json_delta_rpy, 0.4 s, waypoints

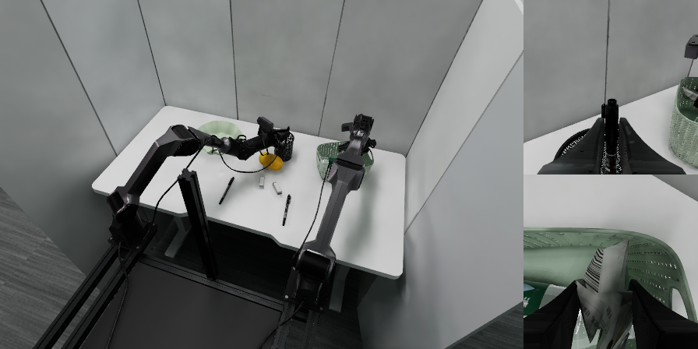R 581 -359 64, 31 -3 -95, 39 -91 15, 40. L 544 -77 134, 81 -57 -11, -57 -82 3, 11. Camera -412 -293 945, 64 21 -74, 32 -95 0

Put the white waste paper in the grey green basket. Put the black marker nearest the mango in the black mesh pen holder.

{"right": {"position": {"x": -1.5, "y": 1.6, "z": -2.2}, "rotation": {"roll": 0.1, "pitch": 0.8, "yaw": 0.0}, "grip": 0.37}, "left": {"position": {"x": 1.8, "y": 1.9, "z": -0.7}, "rotation": {"roll": -0.2, "pitch": -0.2, "yaw": 0.0}, "grip": 0.06}}
